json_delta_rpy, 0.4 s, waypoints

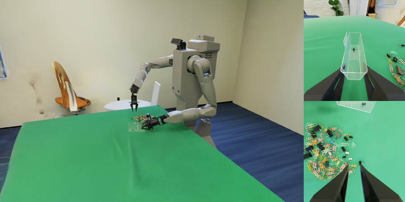R 541 -98 98, 8 34 -94, 99 -16 3, 29. L 532 151 39, 87 -32 -37, -34 -94 0, 43. Camera 1001 1703 879, -32 -88 -34, -94 34 0

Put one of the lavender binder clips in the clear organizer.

{"right": {"position": {"x": -20.2, "y": -10.1, "z": -46.9}, "rotation": {"roll": -1.1, "pitch": 1.7, "yaw": -1.3}, "grip": 0.33}, "left": {"position": {"x": -0.7, "y": 0.1, "z": 0.2}, "rotation": {"roll": 0.1, "pitch": 0.3, "yaw": 0.0}, "grip": 0.42}}
